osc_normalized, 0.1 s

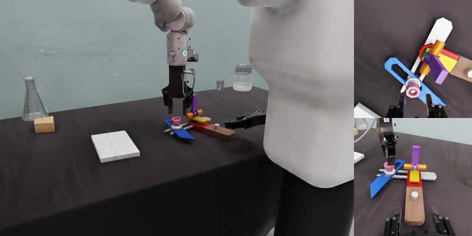R 334 -75 59, 88 31 -36, 34 -94 2, 54. L 461 42 71, -1 -1 -100, -73 -68 1, 38. Camera -321 454 366, 83 -44 -34, -46 -89 0

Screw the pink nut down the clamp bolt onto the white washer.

[-0.005, 0.003, -0.022, 0.007, 0.001, -0.005, -0.52, -0.009, -0.005, -0.007, -0.006, 0.007, 0.000, -0.04]
